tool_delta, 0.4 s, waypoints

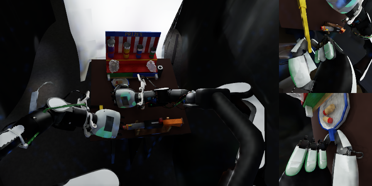R 20 786 506, -8 96 25, 96 1 27, 15, tips 46 92 67, 47 53 70, 21 76 6, 35 73 -11, 48 72 -25. L -51 688 268, -7 98 -16, 99 8 8, 9, tips 31 -88 70, 31 -52 72, 20 -73 13, 36 -71 1, 49 -73 -16. Camera 800, 11 83 55, 99 -13 0

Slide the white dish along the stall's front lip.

R491572498496500510485i500500500l500500500 L500500500500500500491t500500500i500500500
